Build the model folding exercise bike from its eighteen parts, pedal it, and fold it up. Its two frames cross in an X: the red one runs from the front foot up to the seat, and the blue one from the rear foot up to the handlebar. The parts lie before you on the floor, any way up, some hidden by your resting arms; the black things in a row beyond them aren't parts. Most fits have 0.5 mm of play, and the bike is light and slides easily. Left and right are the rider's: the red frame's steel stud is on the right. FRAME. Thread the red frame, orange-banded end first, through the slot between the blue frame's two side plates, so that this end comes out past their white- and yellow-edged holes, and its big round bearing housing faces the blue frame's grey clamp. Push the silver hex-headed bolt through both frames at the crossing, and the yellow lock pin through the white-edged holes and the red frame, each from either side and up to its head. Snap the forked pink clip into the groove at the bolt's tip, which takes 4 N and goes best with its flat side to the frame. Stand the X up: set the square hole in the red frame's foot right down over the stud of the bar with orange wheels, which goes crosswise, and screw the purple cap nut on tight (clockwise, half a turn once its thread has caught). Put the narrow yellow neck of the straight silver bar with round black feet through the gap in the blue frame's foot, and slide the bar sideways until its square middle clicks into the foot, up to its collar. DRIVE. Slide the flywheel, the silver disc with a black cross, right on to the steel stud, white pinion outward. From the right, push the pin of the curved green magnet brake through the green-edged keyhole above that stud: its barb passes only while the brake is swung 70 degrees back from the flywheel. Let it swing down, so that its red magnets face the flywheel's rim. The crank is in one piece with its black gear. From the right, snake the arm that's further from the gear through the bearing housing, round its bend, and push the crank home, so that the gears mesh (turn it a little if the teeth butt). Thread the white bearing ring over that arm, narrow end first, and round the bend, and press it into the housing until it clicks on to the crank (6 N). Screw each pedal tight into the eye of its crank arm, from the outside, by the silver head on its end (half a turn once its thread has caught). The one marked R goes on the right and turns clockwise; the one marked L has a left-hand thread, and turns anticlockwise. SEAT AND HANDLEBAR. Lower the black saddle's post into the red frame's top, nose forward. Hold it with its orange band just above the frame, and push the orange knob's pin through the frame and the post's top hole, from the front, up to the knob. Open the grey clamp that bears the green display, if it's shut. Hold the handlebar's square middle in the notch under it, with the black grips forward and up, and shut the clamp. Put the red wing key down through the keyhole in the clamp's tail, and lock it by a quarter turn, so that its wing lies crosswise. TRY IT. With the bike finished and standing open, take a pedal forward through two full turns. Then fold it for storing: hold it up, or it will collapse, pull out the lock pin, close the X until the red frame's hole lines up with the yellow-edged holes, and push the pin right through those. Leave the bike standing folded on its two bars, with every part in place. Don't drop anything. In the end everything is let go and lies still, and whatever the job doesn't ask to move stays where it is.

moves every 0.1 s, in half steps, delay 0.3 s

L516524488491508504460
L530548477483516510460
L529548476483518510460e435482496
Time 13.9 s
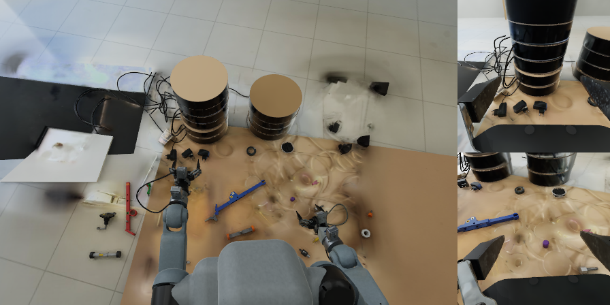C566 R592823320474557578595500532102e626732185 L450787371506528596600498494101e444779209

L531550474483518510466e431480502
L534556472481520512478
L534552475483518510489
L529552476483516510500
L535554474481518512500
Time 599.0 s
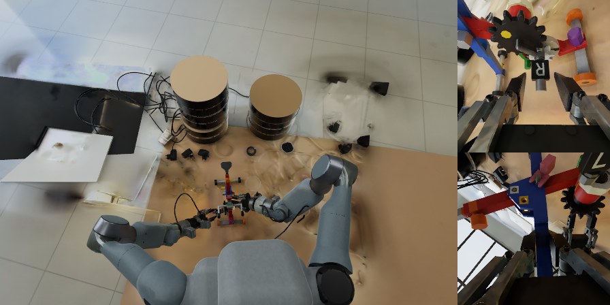C566 R498826331418549530507560420018e590704323 L484858319569558544507555417039e394733275

R511516492 L510508503
R509518488 L508506501
R506518488 L506504501
R506518488
R509518488
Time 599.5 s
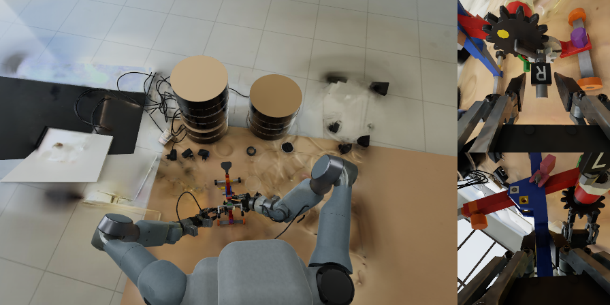C566 R497826331418549530507560420018e590704323 L486860321569557543507554416039e396735277

R509518488 L502500499499502498460
R509518488 L502500499499502498460
R509518488 L500500500500500500473
R509518488 L500498500500500500475
R509518488 L500498500500500500475
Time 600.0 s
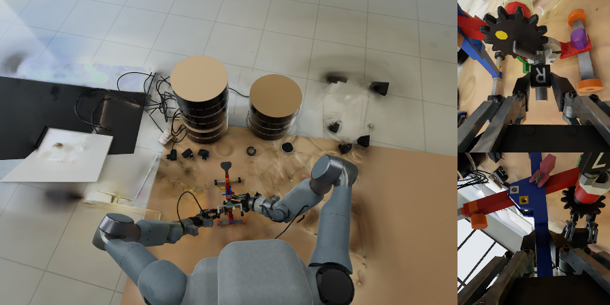C566 R497826331418549530507560421018e590705323 L487861321570557543507554416026e396736277

R509518488 L499500498500500500475
R509518488
R509518488
R509518488
R509518488
R509518488
R509518488
R509518488
R509518488
R509518488
R509518488
R509518488
R509518488
R509518488
R509518488 L500500503
R509518488 L499500506
R509518488 L499500508
R509518488 L498502511
R509518488 L498502514
R509518488 L499502516
R509518488 L499500516
R509518488 L499500516
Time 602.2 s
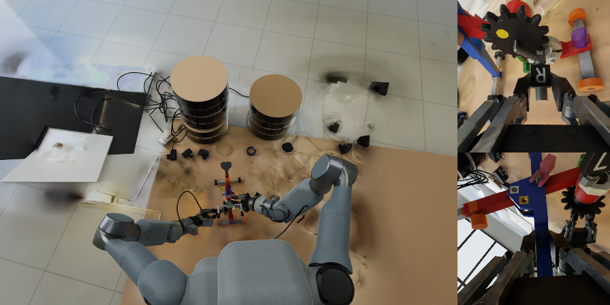C566 R497826331418549530507560421018e590705323 L487861322570557542507554416025e397736277

R509518488 L498500511
R509518488 L499500508
R509518488 L500500507
R509518488 L500500507
R509518488 L499500506
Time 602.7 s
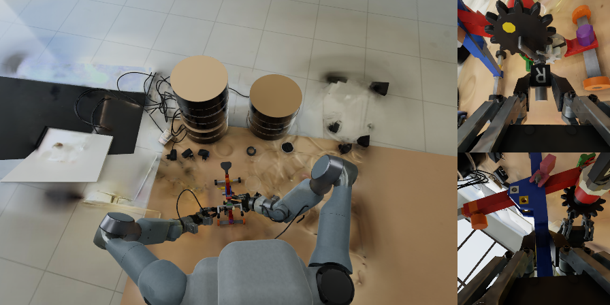C566 R497826331418549530507560421018e590705323 L486861323570557542507554416025e397736278

R510518490 L501500504
R510518490 L501500504
R509518488 L501500504
R509518488 L501500504
R509518488 L501500504
R509518488
R509518488
R509518488
R510518490
R510518490
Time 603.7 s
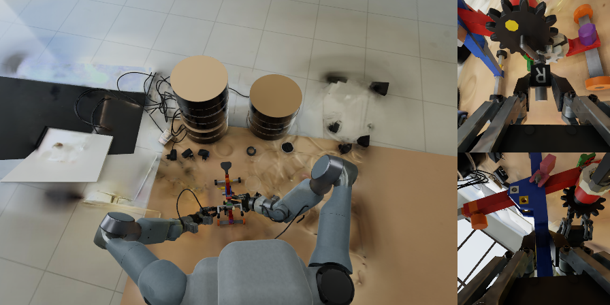C566 R497826331418549530507560421018e590705323 L486861324570557543507554416025e397736278

R509518488 L500498507
R509518488 L500498513
R510518490 L497492522
R509518488 L496488528
R509518488 L497478532
R510518490 L498472531
R510518490 L498464524
R509518488 L499460516
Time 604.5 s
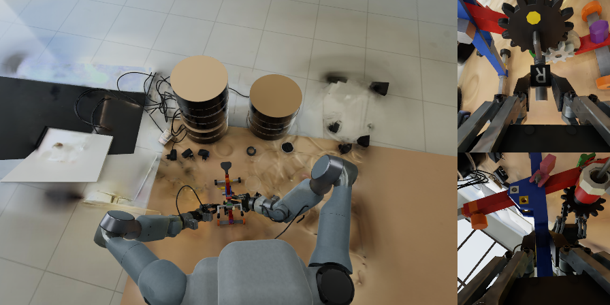C566 R497826331418549530507560421018e590705323 L486860329570558542507553416025e397735279

R509518488 L502456506
R510518490 L502456499
R510518490 L503458488
R509518488 L504460479
R509518488 L506466471
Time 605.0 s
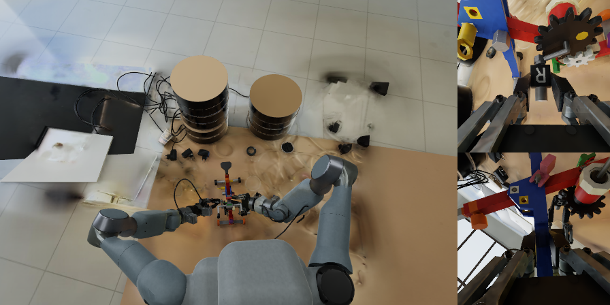C566 R497826331418549530507560421018e590705323 L486851333570558543507554416025e394729279

R509518488 L506472465
R509518488 L507482460
R510518490 L508488457
R510518490 L508498454
R509518488 L507506450e492510479
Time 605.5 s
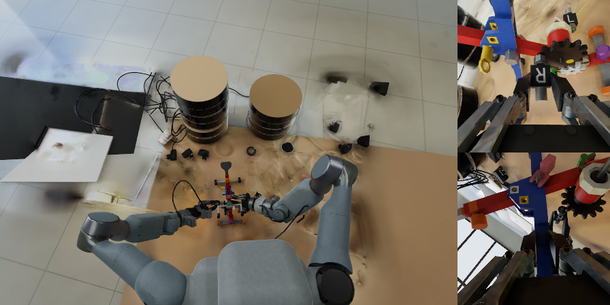C566 R497826331418549530507560421018e590705323 L486843328570557543507554416025e389724275

R509518488 L507518452e497516482
R510518490 L507528452
R510518490 L506538458
R509518488 L508548457496504501490
R509518488 L508560461494504502490
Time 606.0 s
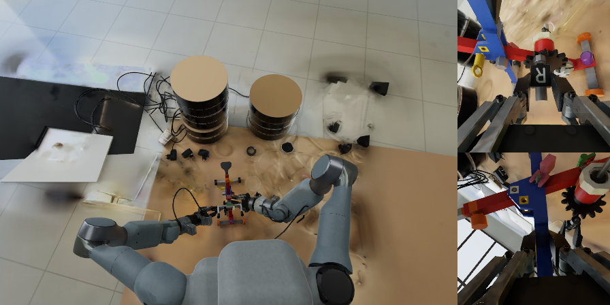C566 R497826331418549530507560421018e590705323 L486843321570556545509555417025e387724271

R510518490 L508574461492504503490
R510518490 L509586468492506506490
R509518488 L508598474492506506490
R509518488 L508606481490504507490
R510518490 L508612487492504509490
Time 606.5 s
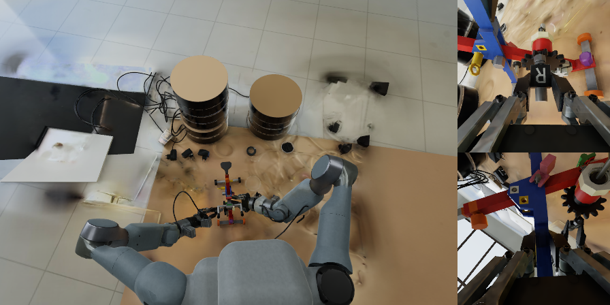C566 R497826331418549530507560421018e590705323 L486844320571553547511557419025e388726271

R510518490 L508616491493504508490
R512518489 L509618496495502506490
R510518487496498495490 L509620498494502509490
R510518487496498495490 L508622501494502509490
R512518489 L509622506496502508490
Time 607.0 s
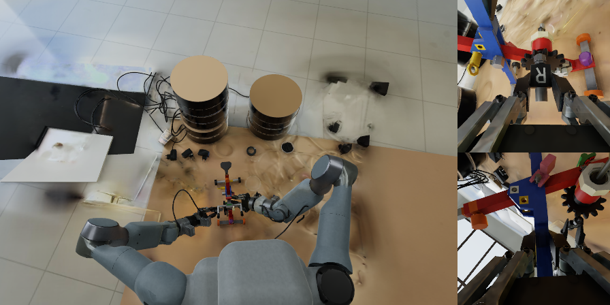C566 R497826331418549530507560421018e590705323 L486844321572553545510556418025e388726271

R512518489 L508624511495500506490
R510518487 L507624512496500508490
R511518484496498495490 L506624515496500508490
R511518484496498495490 L506622515496500508490
R510518487 L500500500500500500490
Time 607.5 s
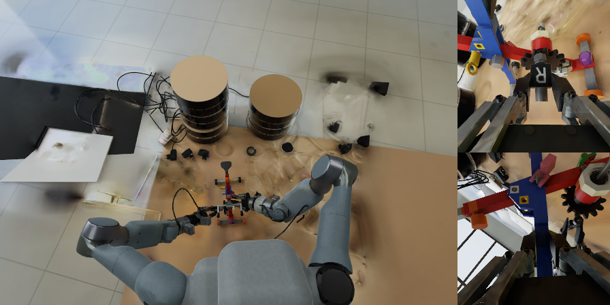C566 R497826332418549530507560421018e590705323 L486845322572553544510555417025e388726272

R512518486 L500500500500500500494
R513518488 L475494464495500504500
R512518489 L489494476
R512518489 L501496492
R513518488
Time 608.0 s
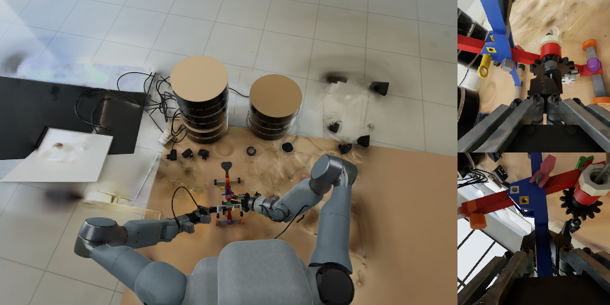C566 R497826331418549529508560421018e590705323 L485841322572553545511555417000e387724271

R513518488
R512518489 L498500497
R512518489 L498500497
R513518488
R513518488
R512518489
R512518489 L483488488
R513518488 L465474476
R513518488 L456468471
R512518489 L460466473
R512518489 L494502495496504498540
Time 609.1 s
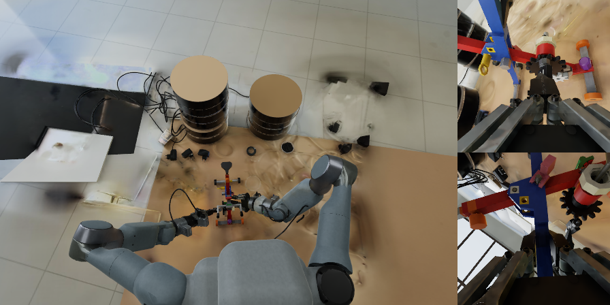C566 R497826331418549529508560421018e590705323 L482839319572553544511555417000e385722268

R513518488 L526538515492510496540
R513518488 L538550524494512495537
R512518489 L536550525496508498518
R512516489 L544550525497506500506
R513518488 L546542525
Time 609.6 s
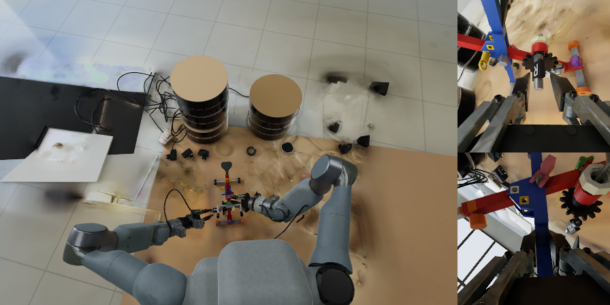C566 R497826331418549529508560421018e590705323 L481839317575553539508552415033e384720267

R513518488496500495514 L524524515
R512518489496500495513 L505508504
R512516489498500497510
R504506492
R502502496
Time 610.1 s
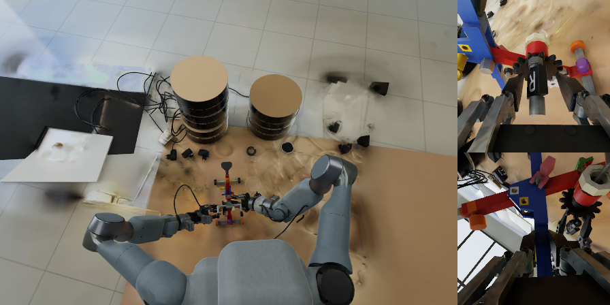C566 R498827331419550529508560420024e590705323 L489848321577553535505550414044e392728276

hold
hold
R524486489
R548470481
R559460478
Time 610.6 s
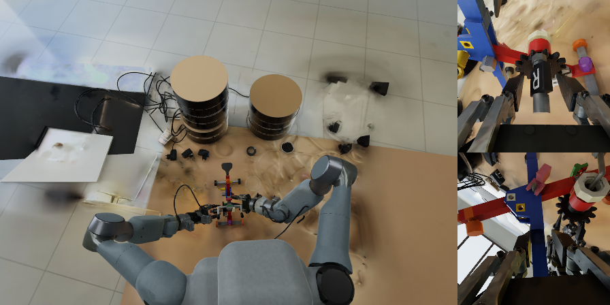C566 R499828330419551529509559420030e591705323 L489848321577553535505550414044e392729276

R543496480496502501505
R531536484491502502505
R525554484491502502500
R526560491493504500500e486546501
R520558490493504500500e483546500
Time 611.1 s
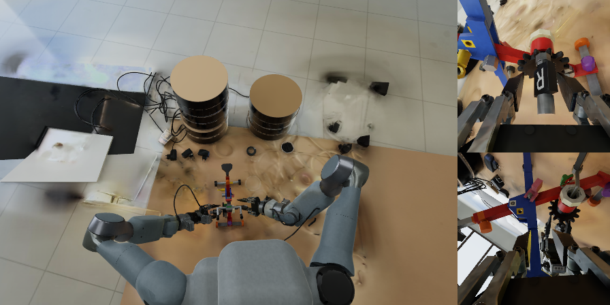C566 R510827325419553527509557418033e597702321 L489848321577553536506550414044e392729276

R516554491494502499500
R512538496
R495528504498500501500
R482524506
R477518510
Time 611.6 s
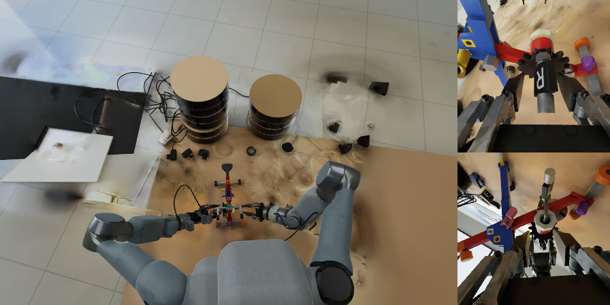C566 R516842321421555526508551414035e595713321 L489848321577553536506550414044e392729276

R479512508500502503500
R482508509
R482508506
R482506506500500503500
R483506508
